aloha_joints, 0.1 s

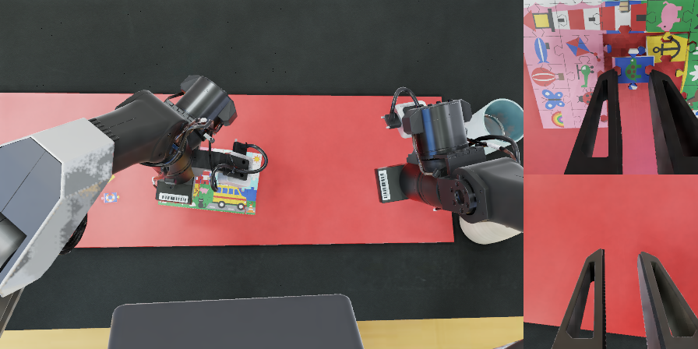R joints 12 98 -42 8 -4 2, 293 -275 82, 26 3 -97, 15 -99 1, 20. L joints -42 136 -97 40 3 58, 312 38 27, -1 -8 -100, -99 16 0, 18. Camera 150 -3 852, 19 -9 -98, -4 -100 8
[-0.736, 2.367, -1.689, 0.706, 0.060, 1.011, 0.19, 0.218, 1.709, -0.731, 0.141, -0.078, 0.039, 0.21]

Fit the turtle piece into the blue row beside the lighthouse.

[-0.742, 2.393, -1.723, 0.711, 0.060, 1.005, 0.17, 0.218, 1.709, -0.731, 0.141, -0.078, 0.039, 0.21]
